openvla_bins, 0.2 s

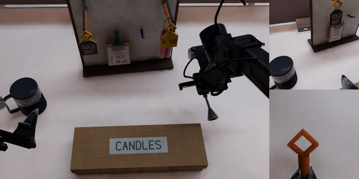R 195 0 779, -3 30 95, 98 -19 9, 10. L -254 40 593, 26 -61 75, 96 21 -16, 86. Camera 721, -1 -58 -82

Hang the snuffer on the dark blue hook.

114 122 124 160 130 125 0 128 128 128 128 128 128 246
